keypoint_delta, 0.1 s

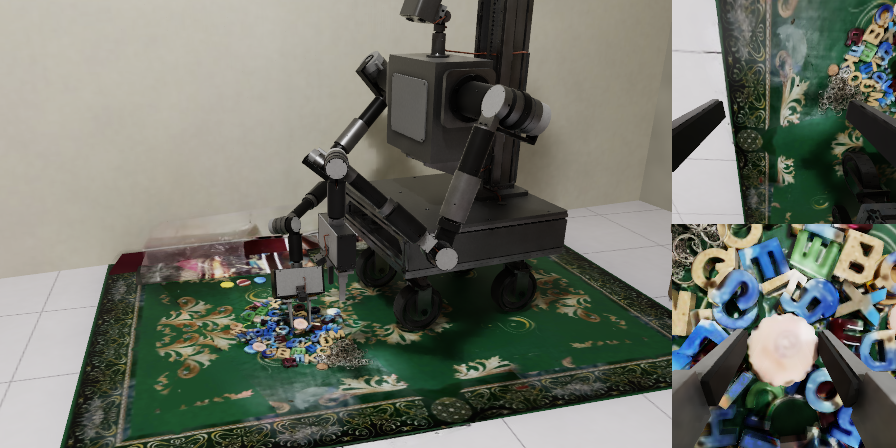R -106 891 1585, 7 93 -36, -94 -6 -33, 46. L 1 628 1284, 0 100 2, -30 -2 95, 82. Camera 945, 0 34 94, 100 0 0

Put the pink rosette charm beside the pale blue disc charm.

R500500500487499496512501505 L500500500
